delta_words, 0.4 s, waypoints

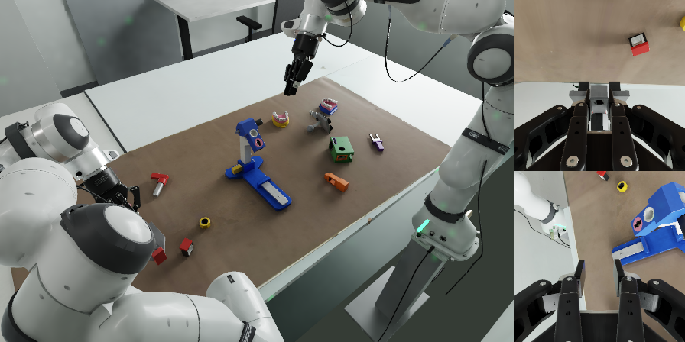R 104 505 857, -31 72 -61, -32 53 79, 34. L -326 690 491, 48 77 -41, 70 -6 71, 21. Camera 868, 0 70 71, 100 0 0

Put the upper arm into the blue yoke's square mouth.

R right 75 up 20 near 88 tipnear 27 cw 10 tipright 6 open 1 L right 121 up 103 away 72 tipaway 5 ccw 3 close 21
